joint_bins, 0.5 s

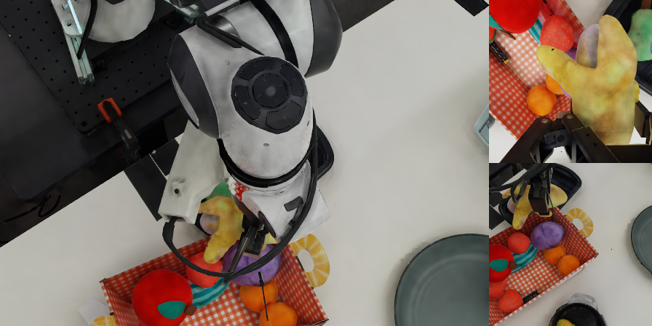R joints 11 3 -17 -141 1 145 -46, 481 -58 168, 0 -1 -100, -63 77 -1, 55. Camera 714 -257 1049, -33 24 -91, 60 80 0

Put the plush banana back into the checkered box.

116 153 126 159 140 120 126 43
